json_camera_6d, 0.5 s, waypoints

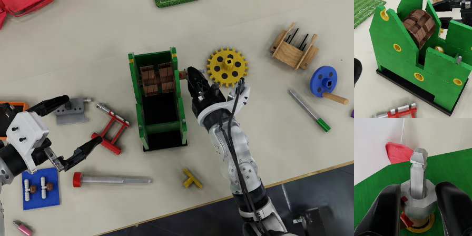R 28 -86 760, -40 -79 47, 2 50 86, 25. L -167 5 625, 72 -51 47, 64 74 -19, 81. Camera 835, 0 -25 -97
{"right": {"position": [0.028, -0.086, 0.760], "rotation": [0.914, -0.360, 0.184, 0.024, 0.502, 0.864], "gripper": 0.025}, "left": {"position": [-0.167, 0.005, 0.625], "rotation": [0.249, -0.438, -0.864, 0.645, 0.741, -0.189], "gripper": 0.081}}

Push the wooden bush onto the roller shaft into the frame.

{"right": {"position": [0.026, -0.089, 0.759], "rotation": [0.918, -0.289, 0.272, 0.052, 0.767, 0.639], "gripper": 0.000}, "left": {"position": [-0.167, 0.004, 0.625], "rotation": [0.250, -0.437, -0.864, 0.645, 0.740, -0.188], "gripper": 0.082}}
